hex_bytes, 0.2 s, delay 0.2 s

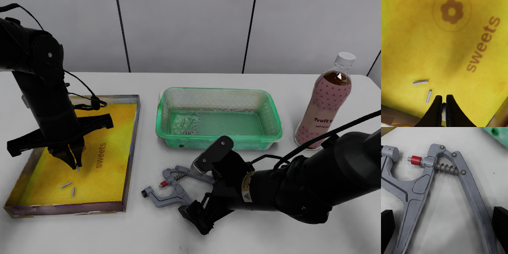R 28 429 275, -54 72 43, 63 1 77, 98. L -214 380 313, -1 100 -1, 89 1 45, 3. Camera 445, 1 68 73, 100 -1 0

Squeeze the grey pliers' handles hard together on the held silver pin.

80080080080080080000F7889557EF800800800FFF
